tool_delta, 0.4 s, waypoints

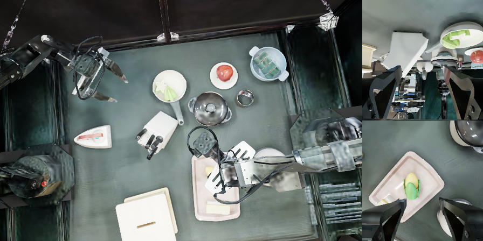R 122 688 -44, -1 100 0, 68 1 74, 54. L -191 682 189, 73 56 -39, 46 3 89, 62. Camera 820, -1 99 14, 100 1 0

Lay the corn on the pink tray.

R508552468499500501509 L500500500500500500501
